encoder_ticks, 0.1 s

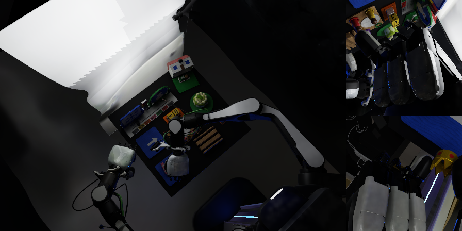R joints -11 -113 102 -120 79 4, 316 128 67, -32 -27 -91, 67 -74 -1, 23, tips 40 96 67, 43 47 72, 23 74 5, 38 72 -9, 49 71 -26. L joints 11 -47 91 102 -59 -30, 440 271 160, -48 -39 -78, 63 -78 1, 17, tips 34 -95 73, 35 -50 74, 17 -76 7, 31 -76 -4, 42 -79 -24. Camera 215 248 1392, 21 -19 -96, -68 -74 0
1918,765,3213,684,2949,2094,23,40,96,67,43,47,72,23,74,5,38,72,-9,49,71,-26,2174,1517,3085,3209,1378,1712,17,34,-95,73,35,-50,74,17,-76,7,31,-76,-4,42,-79,-24

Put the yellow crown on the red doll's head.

1934,824,3197,691,2944,2114,8,40,96,67,43,47,72,23,74,5,38,72,-9,49,71,-26,2174,1517,3085,3209,1378,1712,21,34,-94,73,35,-50,74,17,-76,7,31,-76,-4,42,-79,-24
